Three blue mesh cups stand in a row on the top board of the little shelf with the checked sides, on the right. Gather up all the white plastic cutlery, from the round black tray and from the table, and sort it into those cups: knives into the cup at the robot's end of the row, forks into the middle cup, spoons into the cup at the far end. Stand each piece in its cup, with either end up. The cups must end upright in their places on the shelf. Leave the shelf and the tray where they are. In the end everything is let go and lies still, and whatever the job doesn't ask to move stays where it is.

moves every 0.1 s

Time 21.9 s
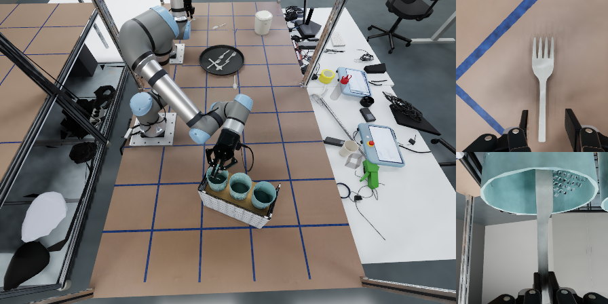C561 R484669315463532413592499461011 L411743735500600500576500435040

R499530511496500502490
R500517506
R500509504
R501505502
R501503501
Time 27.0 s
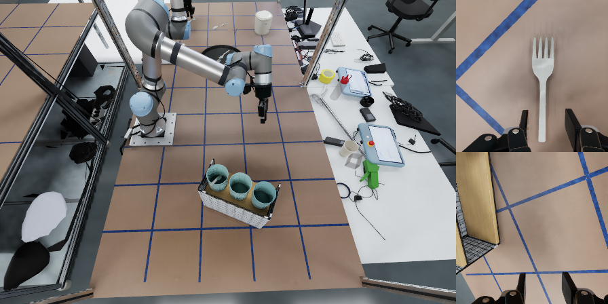C561 R543692401510584447529549582040 L411743735500600500576500435040

R528535628507457516500
R520528600505466513500
R517535633506456516500
R511528604505466513500
R505535636505455516500
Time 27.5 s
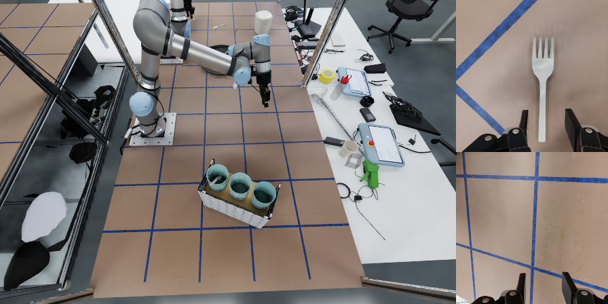C561 R549701435517589457488545588040 L411743735500600500576500435040

R501528606504465512500
R493535637505455515500
R492527606504465512500
R480534636504455515500
R482527605503465511500
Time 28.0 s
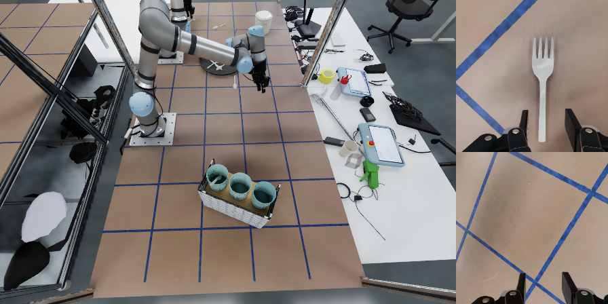C561 R548710471520593469447537577040 L411743735500600500576500435040

R468533634503455514500
R473526603502465510500
R457532629503456513500
R465525599502466510500
R448531622503457512500
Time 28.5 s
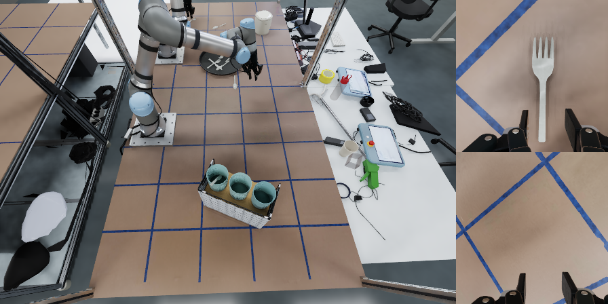C561 R538718506519596479417527549040 L411743735500600500576500435040

R458525593502467510500
R440530614502458511500
R452523586502468509500
R434528604502460511500
R418531615502455512500
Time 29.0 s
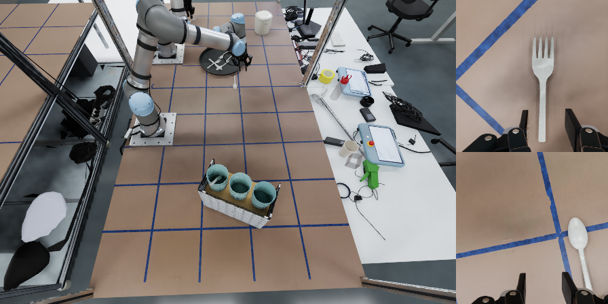C561 R522725535516598488403517514040 L411743735500600500576500435040

R430526594502463510500
R417529601502459510500
R409529599502457510500
R426523577502466508500
R419524577502465508500
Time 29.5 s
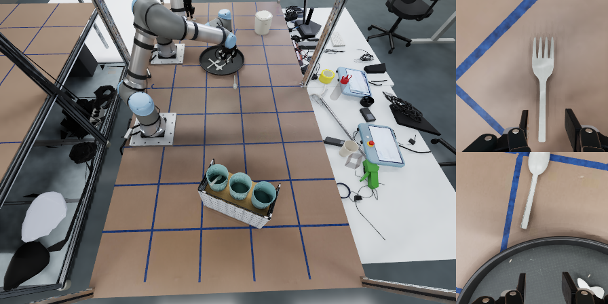C561 R498733564509599496404508473040 L411743735500600500576500435040

R418523572502466508500
R416523569502466508500
R419521562502468508500
R430518550501473507500
R447514536501480505500
